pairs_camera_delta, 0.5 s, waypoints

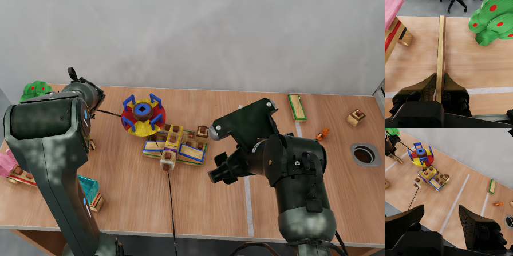R 93 56 607, -18 8 98, 89 -40 20, 73. L -337 36 818, -50 48 72, 6 -81 59, 16. Camera 712, 0 -58 -81

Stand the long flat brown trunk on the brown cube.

R: position x=-12 y=-23 z=-13 rotation rx=-0.8 ry=-6.5 rz=+23.9 grip=+1 | L: position x=+12 y=-24 z=-38 rotation rx=+1.2 ry=+1.6 rz=-0.9 grip=-16
